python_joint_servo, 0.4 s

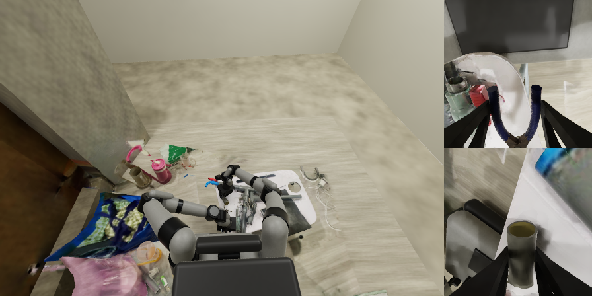R joints -48 11 -62 -63 95 73 18, 384 12 25, -27 27 -92, 45 -81 -37, 28. L joints -65 37 -105 -126 -49 1 -65, 185 0 49, 0 1 -100, 8 100 1, 55. Camera -97 3 1147, 62 0 -79, -4 -100 -3
right.servo_j([-0.837, 0.184, -1.078, -1.104, 1.653, 1.278, 0.315])
right.gripper.move(0.028)
left.servo_j([-1.129, 0.639, -1.833, -2.206, -0.854, 0.023, -1.139])
left.gripper.move(0.055)

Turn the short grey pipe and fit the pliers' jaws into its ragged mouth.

right.servo_j([-1.056, 0.192, -1.425, -0.993, 2.107, 0.962, 0.339])
right.gripper.move(0.012)
left.servo_j([-1.121, 0.636, -1.789, -2.138, -0.838, -0.041, -1.114])
left.gripper.move(0.036)
